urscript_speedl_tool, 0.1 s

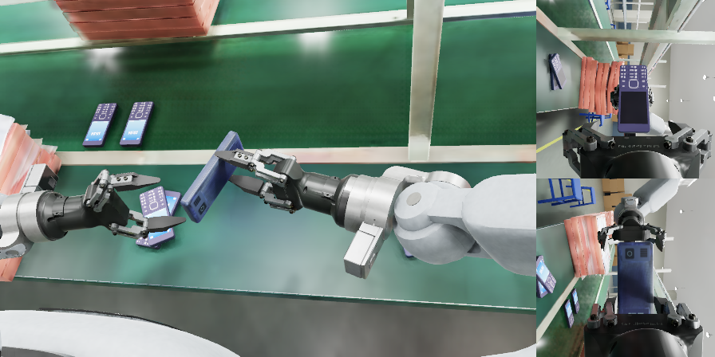R -188 562 400, -91 -1 41, 3 -100 4, 54. L -262 560 355, 100 2 3, 2 -100 4, 102. Camera 863, -18 82 54, 98 22 0

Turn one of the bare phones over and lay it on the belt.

speedl(in_tool([0.000, 0.000, 0.000, 0.00, 0.00, 0.00]), a=5) # right
rq_move(151) # right
speedl(in_tool([0.000, 0.000, 0.000, 0.00, 0.00, 0.00]), a=5) # left
rq_move(8) # left
